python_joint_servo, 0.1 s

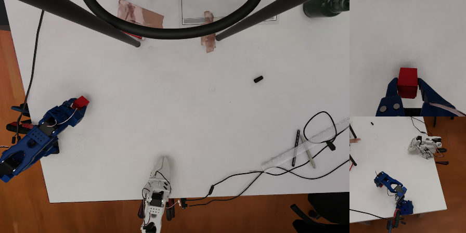R joints -44 -10 28 59 99, 140 145 54, 16 15 -98, 77 -64 2, 31. Camera 448 298 751, 0 -27 -96, 100 0 0
arm.servo_j([-0.765, -0.176, 0.492, 1.030, 1.733])
arm.gripper.move(0.031)

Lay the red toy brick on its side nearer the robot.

arm.servo_j([-0.644, -0.303, 0.646, 0.897, 1.716])
arm.gripper.move(0.000)
